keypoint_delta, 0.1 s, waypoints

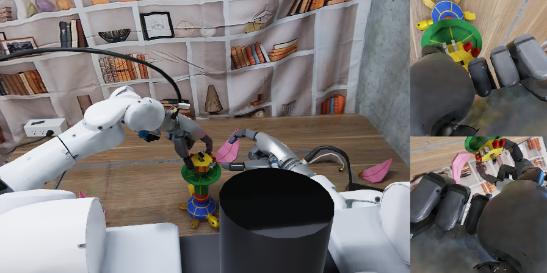R 60 519 627, -80 53 29, -25 14 -96, 66, tips -40 -135 230, -38 -213 230, -7 -148 128, 12 -151 122, 32 -151 116. L -23 607 708, 3 100 -6, 41 4 91, 59, tips -48 136 234, -50 208 233, -12 147 136, 10 150 133, 29 151 125. Camera 813, 0 59 81, 100 0 0

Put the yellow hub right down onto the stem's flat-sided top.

R500500501500500500500501500t501498500i500501500 L500509499481499461516502539t499499500i500500500r500500500
